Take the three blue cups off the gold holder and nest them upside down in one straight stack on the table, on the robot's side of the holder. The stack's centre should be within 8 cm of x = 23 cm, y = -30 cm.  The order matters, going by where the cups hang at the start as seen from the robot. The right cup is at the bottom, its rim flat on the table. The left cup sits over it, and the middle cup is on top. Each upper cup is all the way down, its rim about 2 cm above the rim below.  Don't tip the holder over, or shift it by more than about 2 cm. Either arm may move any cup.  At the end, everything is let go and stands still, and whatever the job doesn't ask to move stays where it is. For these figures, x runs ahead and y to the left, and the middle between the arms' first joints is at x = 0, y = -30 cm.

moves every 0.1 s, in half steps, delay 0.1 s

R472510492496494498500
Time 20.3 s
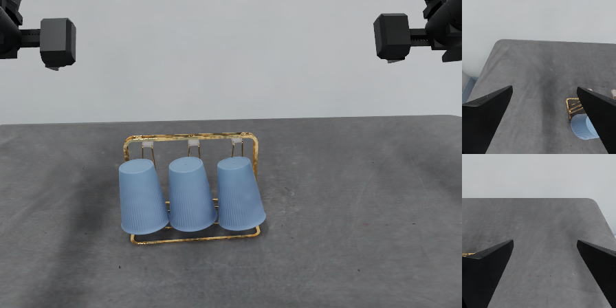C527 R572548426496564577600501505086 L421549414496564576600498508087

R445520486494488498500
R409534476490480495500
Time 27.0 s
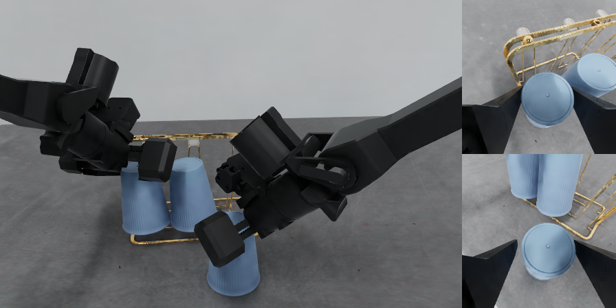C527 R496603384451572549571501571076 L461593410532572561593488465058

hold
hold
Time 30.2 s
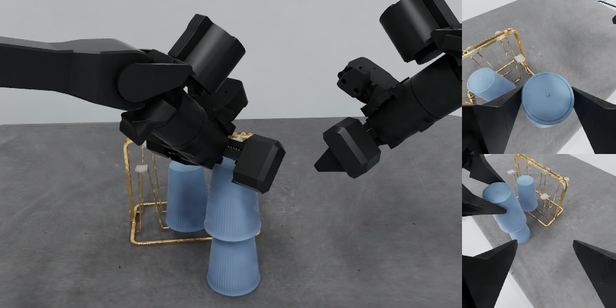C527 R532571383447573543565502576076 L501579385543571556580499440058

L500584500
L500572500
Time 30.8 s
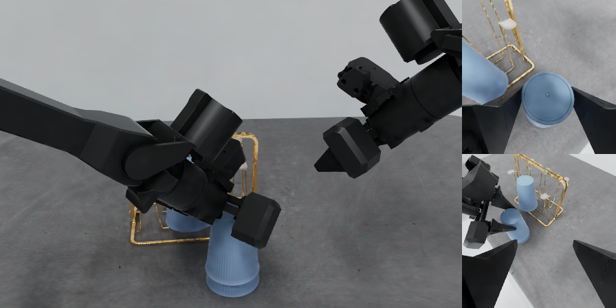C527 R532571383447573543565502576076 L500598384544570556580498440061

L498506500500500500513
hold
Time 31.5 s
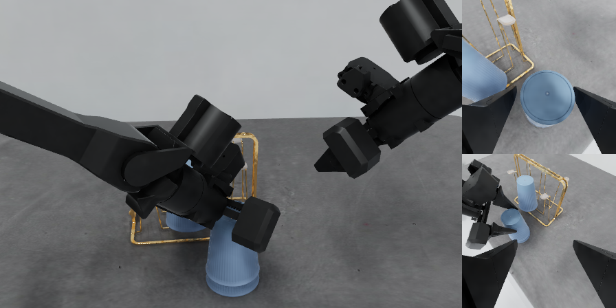C527 R532571383447573543565502576076 L500597384544570556580498440076

L487416511500494500500
L474410522498488502500
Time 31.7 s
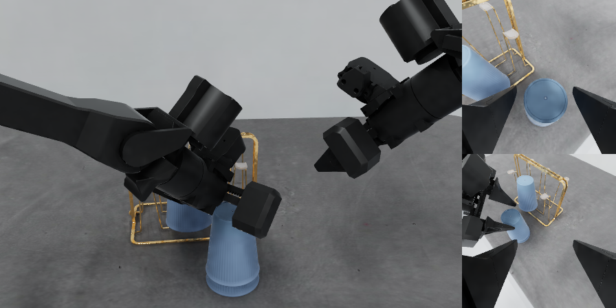C527 R532571383447573543565502576076 L500589385543570557581498441076

L442424548494474502500
L417444568490464501500
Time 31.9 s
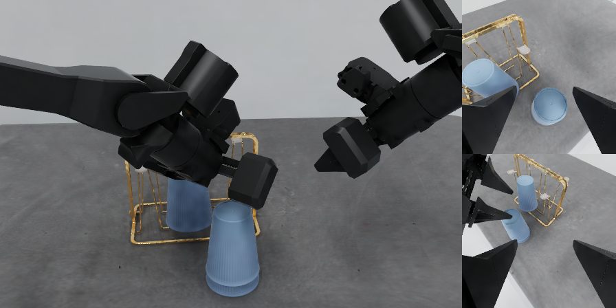C527 R532571383447573543565502576076 L497582388540571558584498445076

L410476582490460501500
L416494584490460501500
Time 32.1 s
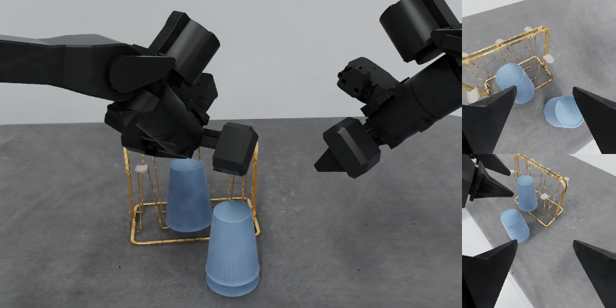C527 R532571383447573543565502576076 L488578396531573561590497457076

L449526563494474502500
L481544539496488502500
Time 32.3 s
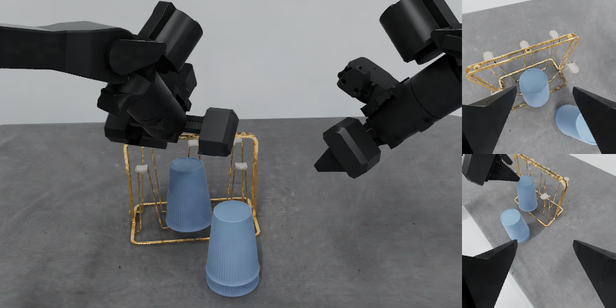C527 R532571383447573543565502576076 L481578403523575562595496469076

L499534516
L500512506
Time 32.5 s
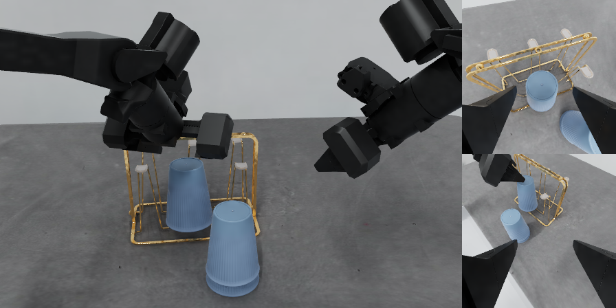C527 R532571383447573543565502576076 L480582406521576562596496472076

hold
hold
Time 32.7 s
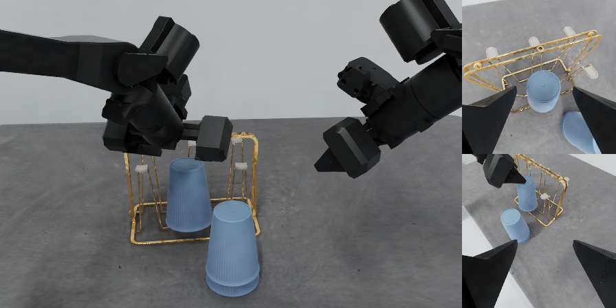C527 R532571383447573543565502576076 L479583407521576562596496473076

hold
L505522510502500498500
L508546523502502496500
L510556525
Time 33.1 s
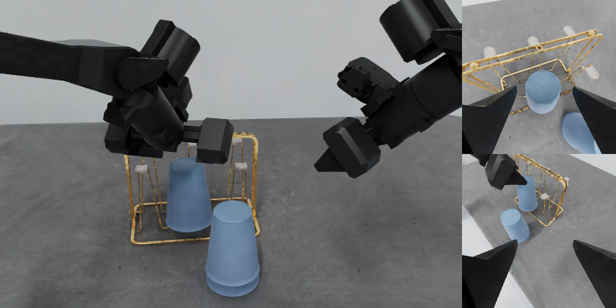C527 R532571383447573543565502576076 L480587409521575562596495473076

L508552525
L507532513500500500474
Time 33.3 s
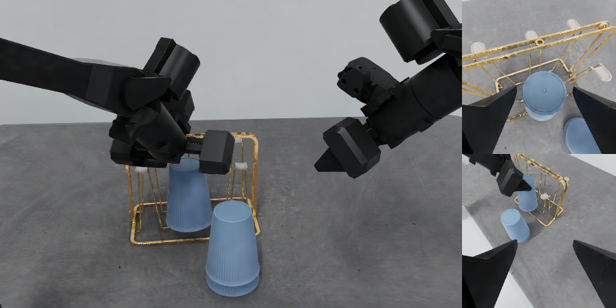C527 R532571383447573543565502576076 L481591411523575562596494472076

L502512504500498500474
L500502500500500500487
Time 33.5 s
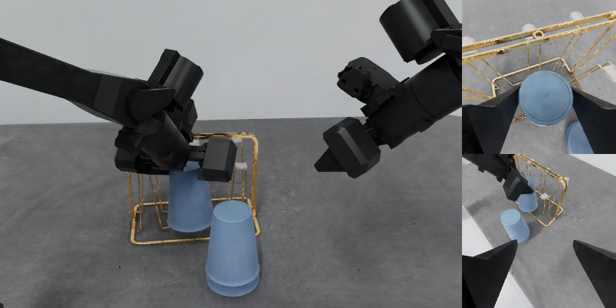C527 R532571383447573543565502576076 L481594412523575562596495472061

L500500498500500500493
L498500500500500500493
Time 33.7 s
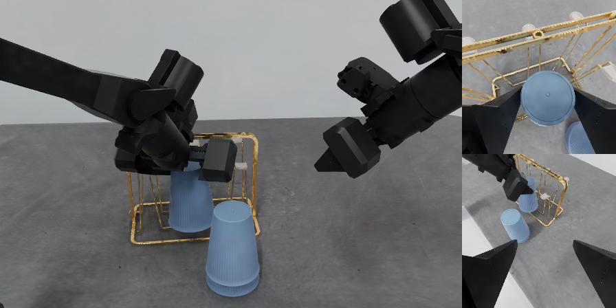C527 R532571383447573543565502576076 L481594412522575562596495472058

L500502500500500500493
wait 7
L502472498
L502440496502500502490
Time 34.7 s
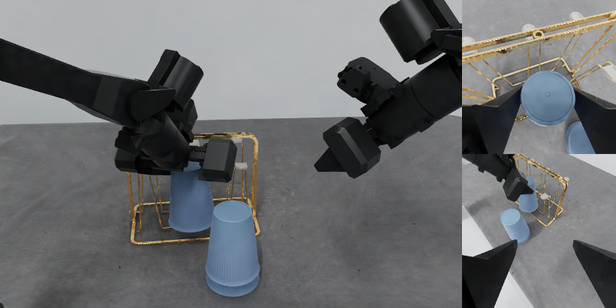C527 R532571383447573543565502576076 L481594412522575562596495472058

L504402496506500502490
L504380494508500505490
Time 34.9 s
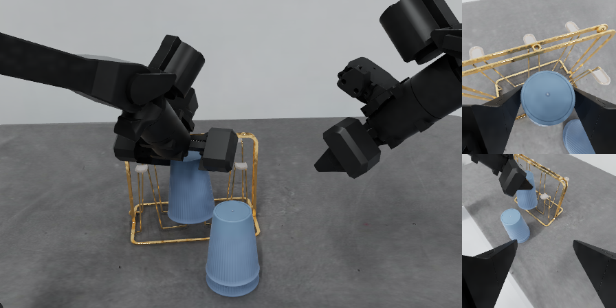C527 R532571383447573543565502576076 L482585411521575563596496472058

L509376491508502505490
L513380485508504505490
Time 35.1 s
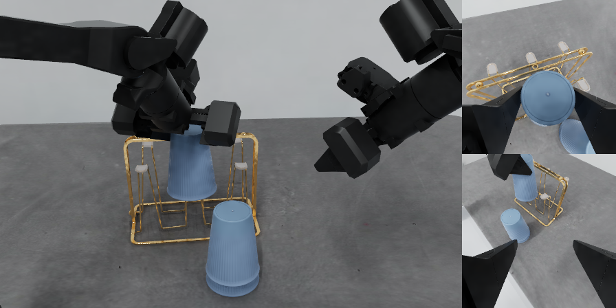C527 R532571383447573543565502576076 L483575411521574564596498471058

L533422454506522502490
L553460426502540500490
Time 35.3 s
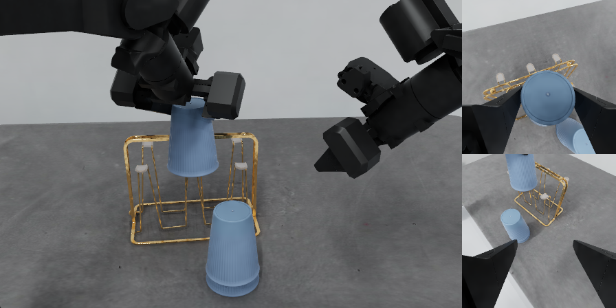C527 R532571383447573543565502576076 L485563407522572566594501467058

L567508406500544500490
L569530401500538500490
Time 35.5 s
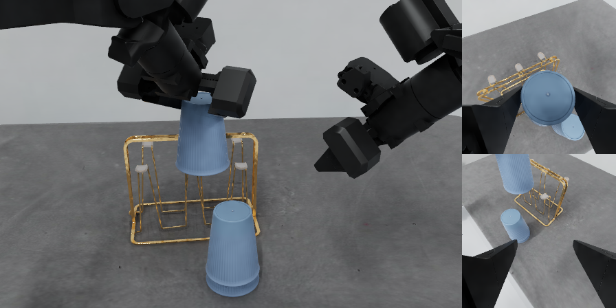C527 R532571383447573543565502576076 L490562400531573562589501455058

L554538420500524500490
L540530443500516500490
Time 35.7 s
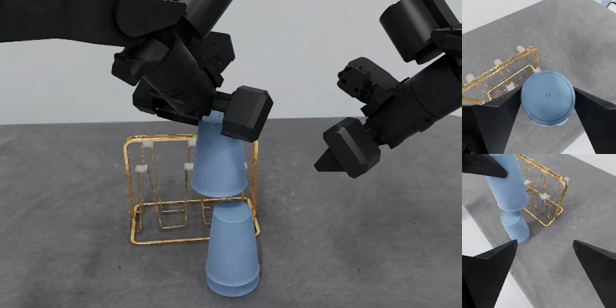C527 R532571383447573543565502576076 L497566391538573557583501444058

L518514473502506500490
L505502492
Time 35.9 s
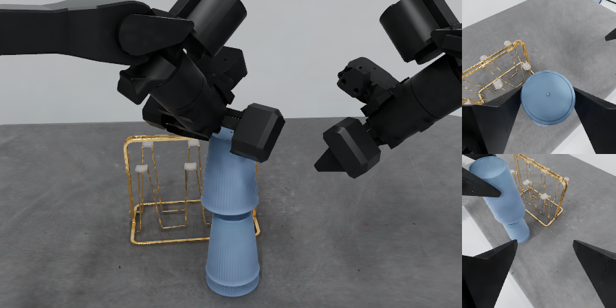C527 R532571383447573543565502576076 L501569385541573555580501440058

L498496500
L500496500
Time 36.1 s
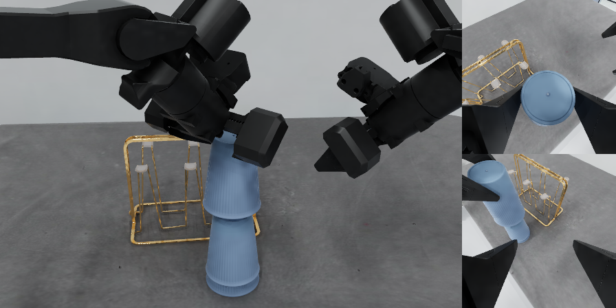C527 R532571383447573543565502576076 L500569385540573556580501440058

hold
L500496502
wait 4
L500524496498500498490
L501548492496500498490
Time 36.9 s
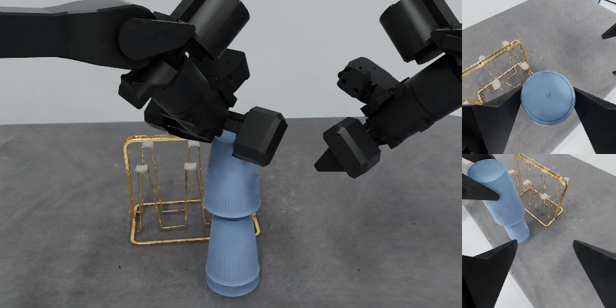C527 R532571383447573543565502576076 L500569385541572556580501440058

L500578494
L500592498
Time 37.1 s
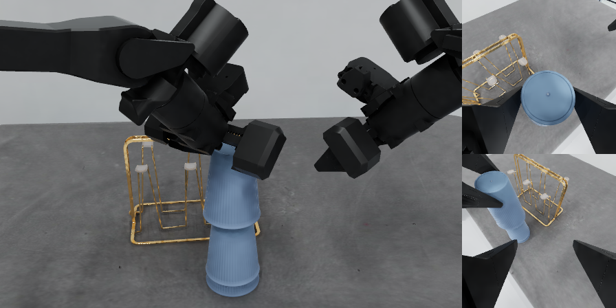C527 R532571383447573543565502576076 L500577384541573555580499441058

L498586500
L500570500
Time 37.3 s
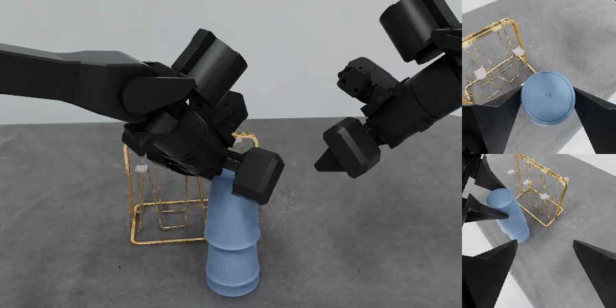C527 R532571383447573543565502576076 L500586384541573555580499441058

L500550502
L500540500
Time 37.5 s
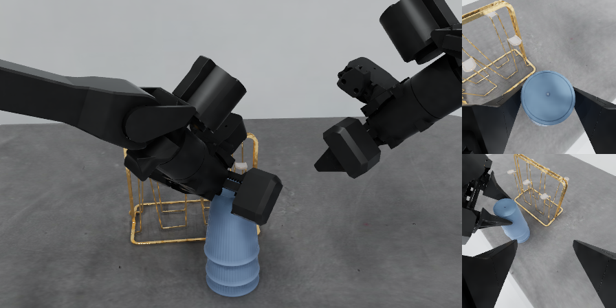C527 R532571383447573543565502576076 L500590384541573555580499441058

L498522500500500500519
L500510500500500500519
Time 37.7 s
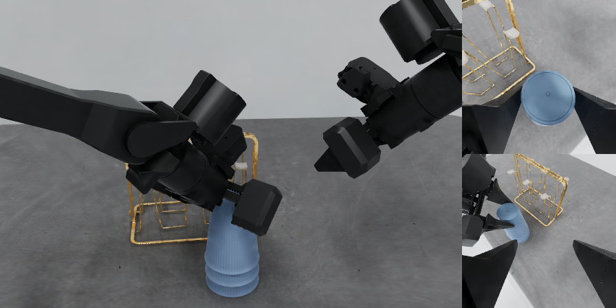C527 R532571383447573543565502576076 L500593384541573555580499440060

L498506500498500500514
hold
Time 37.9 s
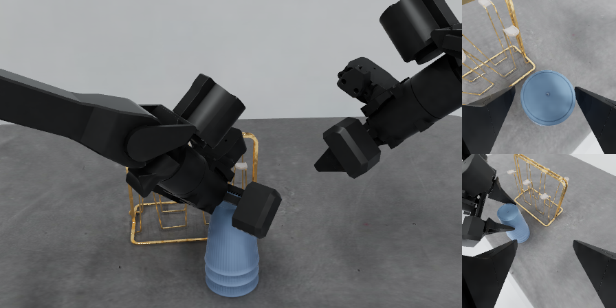C527 R532571383447573543565502576076 L500594384541573555580499441075

hold
hold
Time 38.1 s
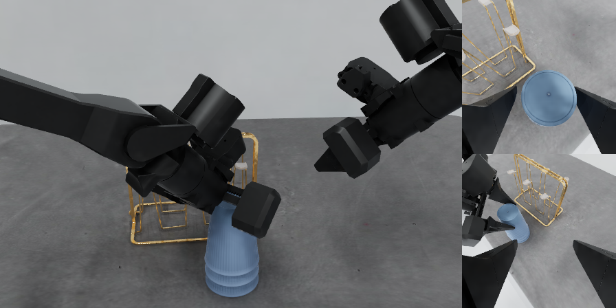C527 R532571383447573543565502576076 L500594385542573555580499441075

hold
L497472492
L493444489
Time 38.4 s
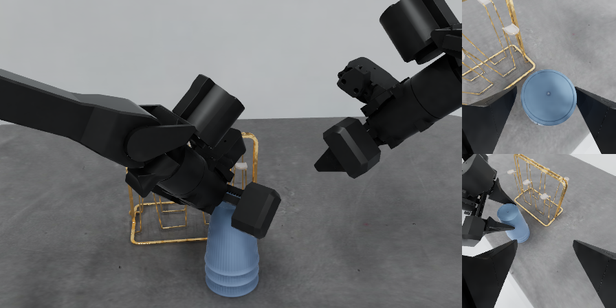C527 R532571383447573543565502576076 L500594384542573554580499440075

L476418466
L460408445
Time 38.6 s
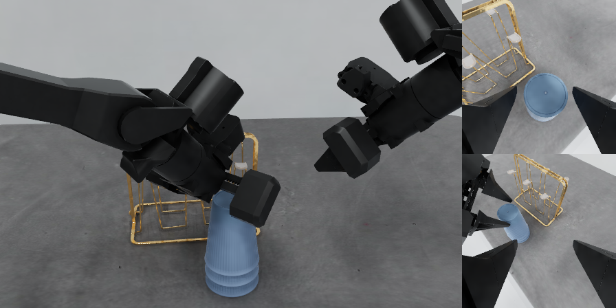C527 R532571383447573543565502576076 L499587382542573554580499440075

L460428445
L465452455
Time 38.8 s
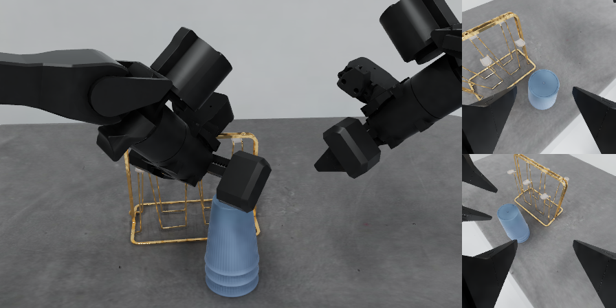C527 R532571383447573543565502576076 L495578377542573554580499440075

L482482477
L495492492
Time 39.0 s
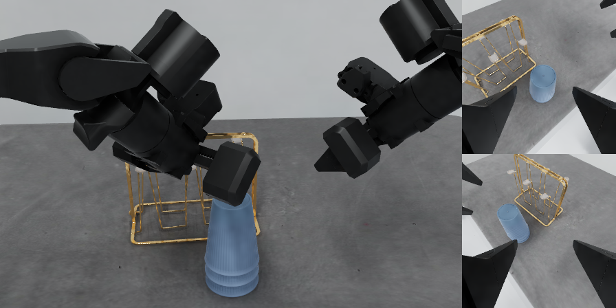C527 R532571383447573543565502576076 L492574373542573554580499440075

hold
hold
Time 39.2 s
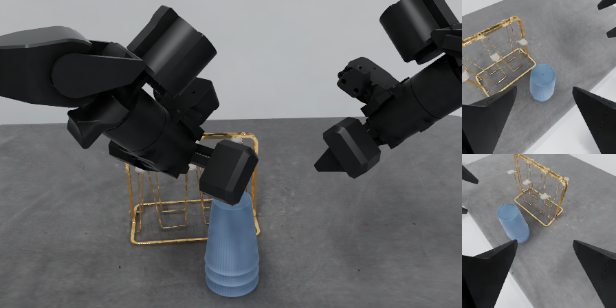C527 R532571383447573543565502576076 L491574372542573555580499440075

hold
hold
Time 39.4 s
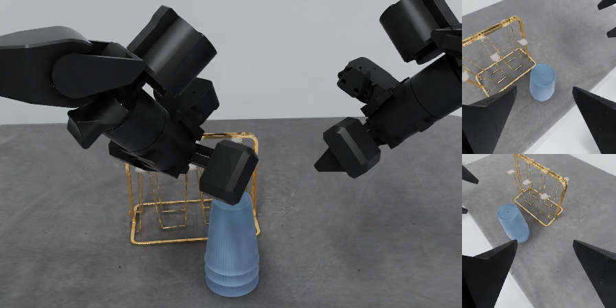C527 R532571383447573543565502576076 L491574372542573555580499440075

hold
hold
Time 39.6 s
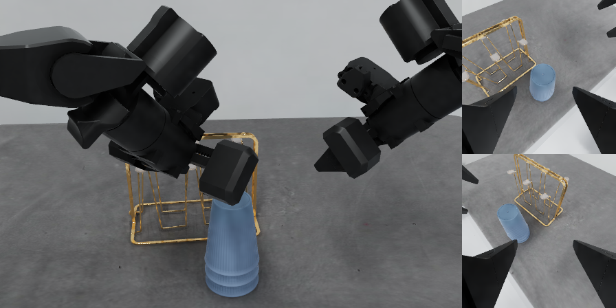C527 R532571383447573543565502576076 L491574372542573555580499440075

hold
hold
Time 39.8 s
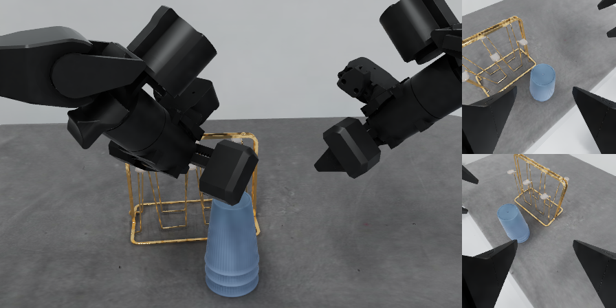C527 R532571383447573543565502576076 L491574372542573555580499440075

hold
hold
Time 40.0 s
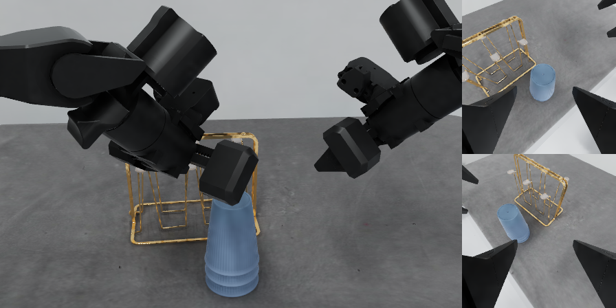C527 R532571383447573543565502576076 L491574372542573555580499440075

hold
hold
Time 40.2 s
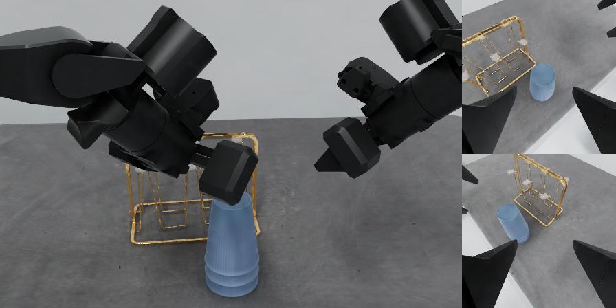C527 R532571383447573543565502576076 L491574372542573555580499440075

hold
hold
